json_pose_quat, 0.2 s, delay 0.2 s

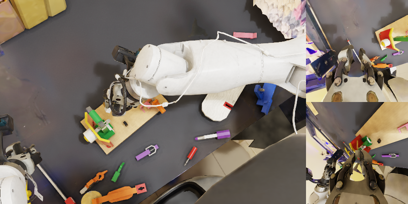R 457 12 150, 24 49 -84, -58 -62 -53, 12. L 467 246 177, 47 -17 -87, -35 -94 0, 15. Camera 208 46 1001, 22 -15 -96, -56 -83 0
{"right": {"position": [0.457, 0.012, 0.150], "rotation": [0.283, -0.899, 0.331, -0.028], "gripper": 0.012}, "left": {"position": [0.467, 0.246, 0.177], "rotation": [0.046, 0.951, -0.170, 0.253], "gripper": 0.015}}

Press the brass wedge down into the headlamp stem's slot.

{"right": {"position": [0.453, 0.019, 0.148], "rotation": [0.281, -0.851, 0.437, 0.077], "gripper": 0.000}, "left": {"gripper": 0.016}}
